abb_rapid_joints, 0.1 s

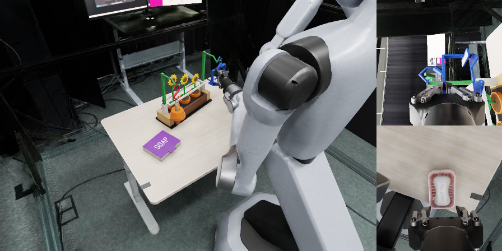R joints -126 -61 57 120 154 -27 30, 266 -191 102, -16 -7 -99, 39 -92 0, 61. L joints 57 -83 14 -96 85 29 2, 552 -87 238, 96 -29 1, 1 0 -100, 7. Camera -252 611 825, 62 -41 -67, -56 -83 -1
T_ROB_R: MoveAbsJ [-126.2,-61.0,56.5,119.7,153.9,-27.1,30.1], vmax, fine, tool0;
T_ROB_R: g_MoveTo 61.3;
T_ROB_L: MoveAbsJ [57.3,-82.8,13.7,-96.2,85.3,29.0,2.0], vmax, fine, tool0;
T_ROB_L: g_MoveTo 7.0;

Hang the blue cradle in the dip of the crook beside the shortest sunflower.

T_ROB_R: MoveAbsJ [-126.2,-61.0,56.5,119.9,154.1,-27.0,30.1], vmax, fine, tool0;
T_ROB_R: g_MoveTo 62.1;
T_ROB_L: MoveAbsJ [56.5,-83.1,12.9,-94.2,84.3,28.3,0.5], vmax, fine, tool0;
T_ROB_L: g_MoveTo 0.0;
